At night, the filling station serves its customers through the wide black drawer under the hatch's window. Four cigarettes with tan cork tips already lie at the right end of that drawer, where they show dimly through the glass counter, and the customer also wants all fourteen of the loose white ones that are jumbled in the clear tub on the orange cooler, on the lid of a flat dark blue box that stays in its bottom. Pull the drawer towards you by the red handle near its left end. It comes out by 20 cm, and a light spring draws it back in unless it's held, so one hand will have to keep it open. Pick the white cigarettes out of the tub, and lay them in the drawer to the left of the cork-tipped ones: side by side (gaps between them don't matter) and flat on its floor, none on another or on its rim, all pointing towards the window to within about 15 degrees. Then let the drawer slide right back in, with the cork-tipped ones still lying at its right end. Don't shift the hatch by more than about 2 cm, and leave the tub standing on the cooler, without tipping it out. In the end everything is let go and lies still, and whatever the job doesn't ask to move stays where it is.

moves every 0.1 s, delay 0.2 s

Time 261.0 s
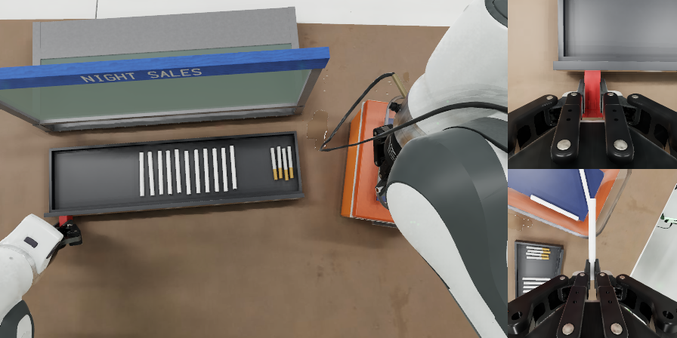C581 R551648259503597475536476410007e594591168 L405713247498594534600499508017e405583134

R459530519508473499493
R471526516507480498493
R472529515507481498493
R472532514507481498493
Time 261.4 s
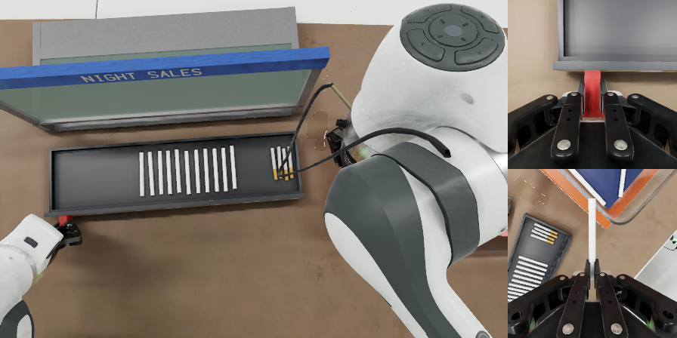C581 R539653262506598483559482421007e590592169 L405713247498594534600499508017e405583134

R474531513506482498493
R471536512506482498493
R469539513506482498493
R468541514507482498493
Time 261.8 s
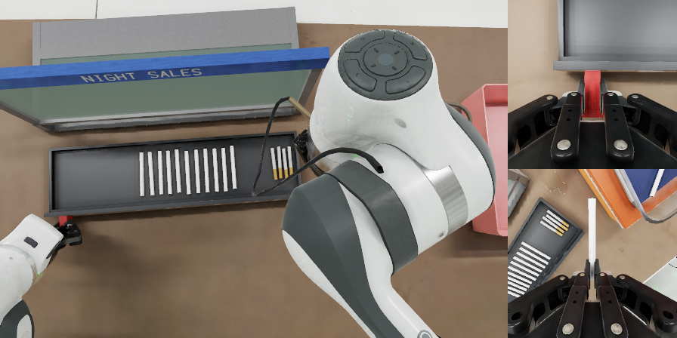C581 R530660264507599488572487432007e588594170 L405713247498594534600499508017e405583134

R467543513507482498493
R467544513507482499493
R467544512507482499493
R475536511506486498493
